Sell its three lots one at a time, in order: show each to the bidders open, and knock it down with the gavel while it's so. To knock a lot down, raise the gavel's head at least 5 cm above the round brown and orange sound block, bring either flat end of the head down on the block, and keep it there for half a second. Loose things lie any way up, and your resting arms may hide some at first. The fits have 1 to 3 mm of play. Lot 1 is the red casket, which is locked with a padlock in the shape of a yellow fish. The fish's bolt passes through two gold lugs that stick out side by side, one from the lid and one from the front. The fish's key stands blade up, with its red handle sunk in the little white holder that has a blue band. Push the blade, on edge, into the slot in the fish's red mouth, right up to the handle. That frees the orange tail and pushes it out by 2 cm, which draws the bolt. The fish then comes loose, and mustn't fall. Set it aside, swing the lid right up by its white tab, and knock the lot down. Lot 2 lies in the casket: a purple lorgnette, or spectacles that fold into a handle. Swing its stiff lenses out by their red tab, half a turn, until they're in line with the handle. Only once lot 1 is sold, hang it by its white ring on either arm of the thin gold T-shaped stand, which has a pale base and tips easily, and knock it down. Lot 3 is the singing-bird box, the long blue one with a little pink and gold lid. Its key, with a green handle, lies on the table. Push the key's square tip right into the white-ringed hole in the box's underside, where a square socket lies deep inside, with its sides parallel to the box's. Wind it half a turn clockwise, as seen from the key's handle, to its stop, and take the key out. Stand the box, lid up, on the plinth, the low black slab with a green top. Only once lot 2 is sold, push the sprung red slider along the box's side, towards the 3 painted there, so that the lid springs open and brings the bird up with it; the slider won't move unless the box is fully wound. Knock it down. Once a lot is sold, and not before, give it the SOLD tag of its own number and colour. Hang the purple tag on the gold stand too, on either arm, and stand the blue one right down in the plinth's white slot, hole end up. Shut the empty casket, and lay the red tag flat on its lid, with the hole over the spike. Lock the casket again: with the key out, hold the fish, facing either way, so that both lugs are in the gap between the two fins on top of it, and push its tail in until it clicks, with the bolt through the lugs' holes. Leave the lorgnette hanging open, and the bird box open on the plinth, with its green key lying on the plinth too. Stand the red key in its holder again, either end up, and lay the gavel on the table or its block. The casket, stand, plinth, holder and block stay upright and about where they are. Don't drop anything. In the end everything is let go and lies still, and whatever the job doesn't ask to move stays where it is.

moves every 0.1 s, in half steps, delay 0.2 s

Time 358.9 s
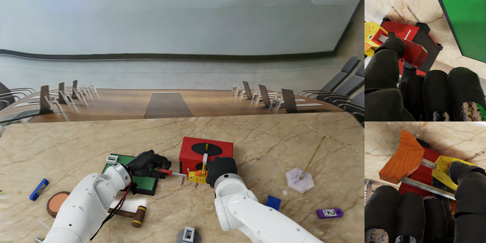C545 R526686361461589525472514405016e590639263 L484687369587545480522500598009e433635272

R492498467 L489502505
R490498459497502503490 L490502502
R489500451 L492502502e489492507
R488498456 L492502502e489490507
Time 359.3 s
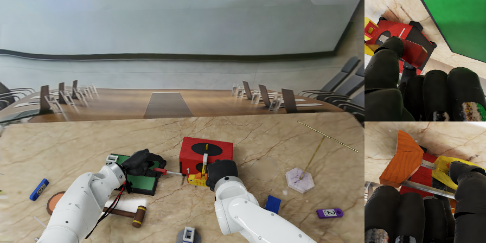C545 R525686355459589523470510405016e591640259 L483686370588544481521500598009e432634273

R489498462e494512464 L492504500
R493500477e488512468 L495500503
R492500481
R494496483
